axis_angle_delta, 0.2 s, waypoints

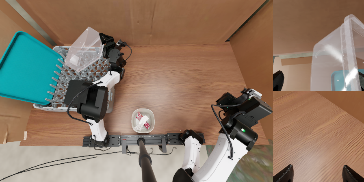R 200 -429 262, 61 -55 -58, -67 -74 1, 57. L 560 233 287, 78 61 12, -2 22 -97, 82. Camera 70 36 790, 33 0 -95, -2 -100 -1

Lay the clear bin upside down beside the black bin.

right position: 0.0 0.0 0.0; rotation: -0.47 0.87 0.18 0.2; gripper: 5.7
left position: -0.3 -2.8 -3.7; rotation: -0.99 -0.10 0.00 4.5; gripper: 9.3
